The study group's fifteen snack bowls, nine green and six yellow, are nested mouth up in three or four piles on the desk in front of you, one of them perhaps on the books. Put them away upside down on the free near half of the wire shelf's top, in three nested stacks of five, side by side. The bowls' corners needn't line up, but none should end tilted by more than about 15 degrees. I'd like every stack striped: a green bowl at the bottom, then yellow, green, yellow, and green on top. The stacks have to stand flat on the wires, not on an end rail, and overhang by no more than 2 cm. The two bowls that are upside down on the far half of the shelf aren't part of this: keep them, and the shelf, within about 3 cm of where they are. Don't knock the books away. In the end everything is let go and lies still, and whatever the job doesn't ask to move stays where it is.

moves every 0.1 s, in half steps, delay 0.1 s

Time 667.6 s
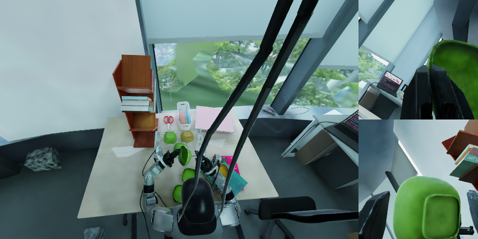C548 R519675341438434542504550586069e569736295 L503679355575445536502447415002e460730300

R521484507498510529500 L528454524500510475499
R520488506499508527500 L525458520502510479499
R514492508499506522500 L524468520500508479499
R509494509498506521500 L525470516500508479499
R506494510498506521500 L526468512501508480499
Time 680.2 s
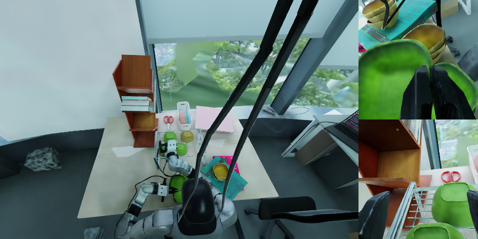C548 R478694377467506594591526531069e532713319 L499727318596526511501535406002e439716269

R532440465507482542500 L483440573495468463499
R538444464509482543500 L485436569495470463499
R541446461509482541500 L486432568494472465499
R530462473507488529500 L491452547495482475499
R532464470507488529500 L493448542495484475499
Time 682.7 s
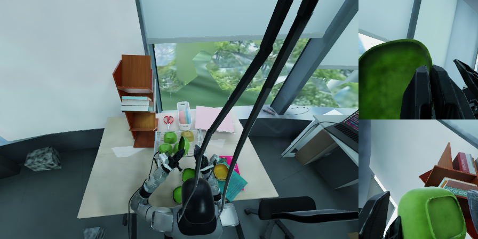C548 R519670348461432562518560578069e553739297 L507665346567450555552479417002e448721297

R523498492510488519500 L514460496489500478499e536502542
R517498493508488518500 L511466497489498478499e536504538
R515500497509488516500 L512468495492500482499
R513502498506490514500 L508474498492498485499
R509504500503492511500 L504482500495500488499
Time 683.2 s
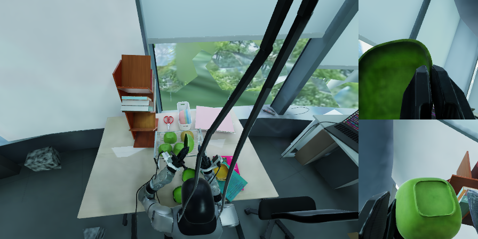C548 R524668346467421551504553585069e553740295 L511656344559444558547464419002e455721307

R506502501501494510500 L504484500495500488499
R505500503501494507500 L504482500493498487499
R504498505501494507500 L505478498492500485499
R504496502502492508500 L505480498492500485499
R502496501502492508500 L504484500494500486499
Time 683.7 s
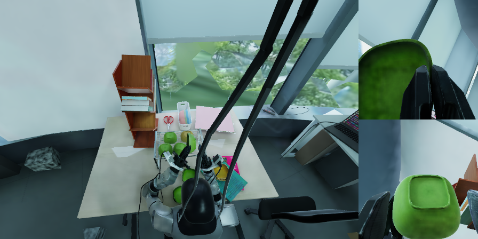C548 R525667346470418548499551586069e552740295 L512654344554443561542455421002e460720311

R502500501502494505500 L502488501498498492499
L499492502
L497494501
L497494501
L497494501
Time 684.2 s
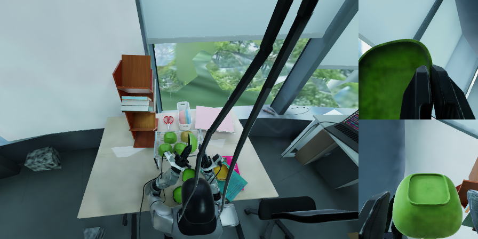C548 R525667345470416546497549587069e552739295 L513653344552442563540452422002e462720312

L497494501
L497494501
hold
hold
hold
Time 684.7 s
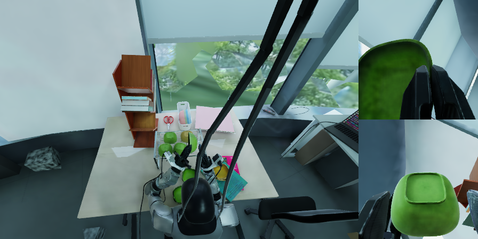C548 R525667346471416546496550587069e552739296 L513652344552441562541453422002e462720312

hold
R491484509
R483468516500498496500
R478458520501498494500
R479460523501498494500
R481466522
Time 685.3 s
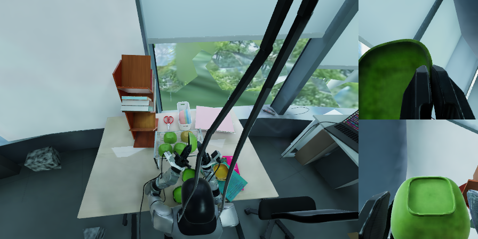C548 R522661348468416544495548587069e550736302 L513652344552441562541453422002e462720312

R484470521500498496500
R489478517
R491480513
R495488509498500499460
R498492504500500500460
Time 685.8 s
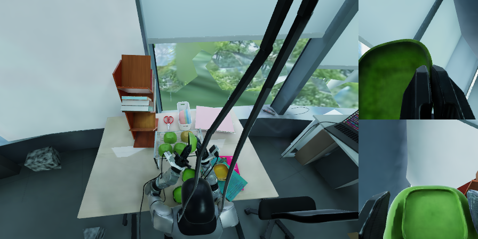C548 R519656352466417545495549587056e549733308 L513652343552441562540453421002e462720312

R499494497503500499460
R497494496503498499460
R497494496503498499460
R497494496503498499460
R500494496
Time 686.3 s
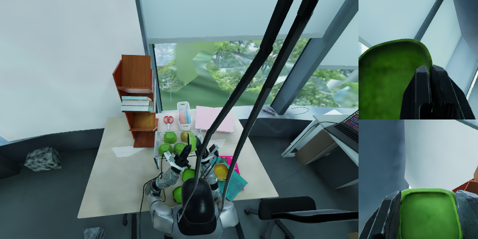C548 R519656352466418545495549587049e549732308 L512652344551441562541453422002e462720312

R500494496
R499496497
R499496497 L502504501
R499498497 L502504501
L502504501
L502504501
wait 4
R503498499 L499502502498500499528
R505498498 L497502501498500499528
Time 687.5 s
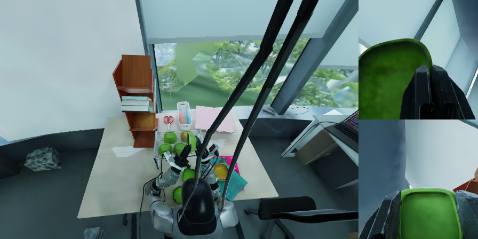C548 R519655351465417544495548587049e550732309 L513652344552441562541453422010e462720312

R514502503498502499490 L488500498501500498520
R520512513495504497490 L478496495
R525518520489510487490 L471498498504500493500
R528524524484516480490 L469498504503500490500
R526528528480522469490 L467496510504500488500
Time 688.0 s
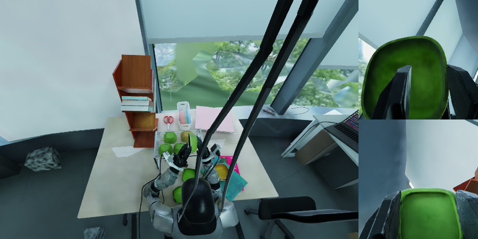C548 R522656351461420545500549587049e554731309 L510655345551442563540452422030e460722309

R518536535476522464490 L467496510505500487500
R515542540475524462490 L467498514505500487534
R516546543474524463490 L466500516505500487534
R514550546475526462490 L466502516507502488521
R515552549475526462490 L466504516505502487500
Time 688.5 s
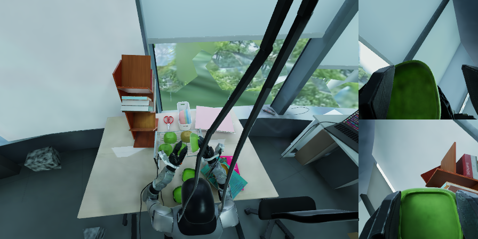C548 R523662357449440561528556578049e564729310 L504657349548438562536449422063e459726305

R512554550475526462490 L466508513505502487500
R513554552475526462490 L467508512507502488500
R513558552475528462490 L467512512507502488500
R510560553475528462490 L467512510507502488500
R510562553475528462490 L468516505508502486500e511524479
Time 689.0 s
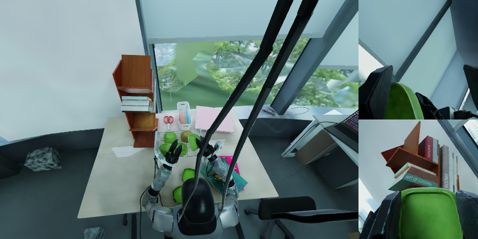C548 R522672365446465577555554563049e570724312 L498662353544434561531447421063e459730300

R512562554475528462490 L470516502508502486500e514524478
R514564555476528460490 L471518498508502489500
R514562553476530460490 L473520495509500491500
R515562551479530459490 L474522493507502490500
R516562550478530461490 L475522491508502489500
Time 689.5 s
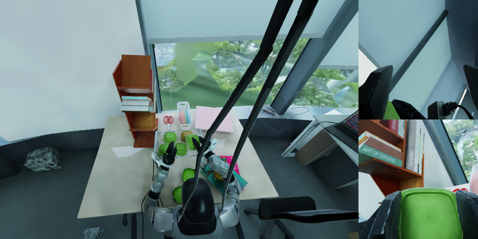C548 R520684374451493587577543547049e571718316 L492669354539430559525446420063e460734294

R520562547479532459490 L477520488508502489500
R521558545479532459490 L480520487508502489500
R524556540479532459490 L482518483508502489500
R524550536480530462490 L486514483507502490500
R522538526485524474490 L490506485508502493500
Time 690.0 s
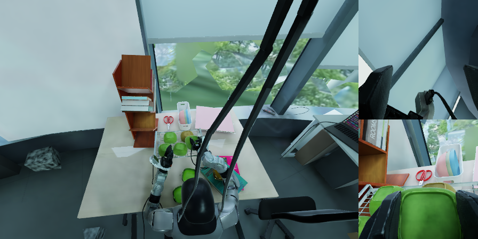C548 R519695381468517593593522529049e568712321 L488675353535426558519446418063e462738288

R523532521487522477490 L493502487508502493500
R522528519488520480490 L493502487507502492500
R520524518489520478490 L495502488506502494500
R521520516491518484490 L497498489506502497500
R520518513491516486490 L497496489505502496500e515508497
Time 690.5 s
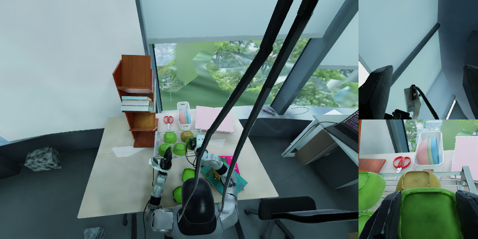C548 R519701384480528594598507519049e564709323 L487678352533424556517447417063e463739286

R521518511491516488490 L497496489506502494500e518508496
R519516510491516486490 L499496490506500494500
R520516509493514487490 L499494490506500497500
R520510509495512493490 L499494493
R520504509498510499490 L500494491
